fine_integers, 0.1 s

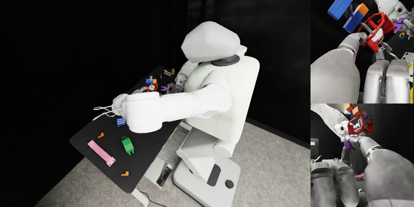R 295 -4 286, 11 66 74, 43 -71 57, 10, tips -40 -86 193, -40 -103 193, -24 -79 96, -4 -83 91, 16 -88 80. L 368 135 347, -31 -93 18, 12 -22 -97, 30, tips -45 75 197, -45 115 197, -25 76 100, -5 79 94, 14 83 85. Camera -22 656 935, 36 -57 -74, -84 -54 0
29504,-384,28611,-3604,-9470,-25765,952,-4024,-8636,19276,-4006,-10288,19344,-2391,-7858,9609,-432,-8263,9057,1640,-8811,7969,36790,13477,34717,-4888,-18867,23218,3018,-4458,7524,19698,-4462,11526,19749,-2494,7648,9951,-476,7872,9414,1407,8250,8461

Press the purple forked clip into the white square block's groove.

29067,710,29493,-4128,-8461,-25740,0,-4038,-8614,19290,-4005,-10285,19342,-2391,-7859,9609,-426,-8254,9067,1633,-8821,7960,36790,13477,34717,-4904,-18868,23213,1509,-4474,7490,19709,-4460,11522,19747,-2494,7648,9950,-477,7875,9410,1407,8250,8461
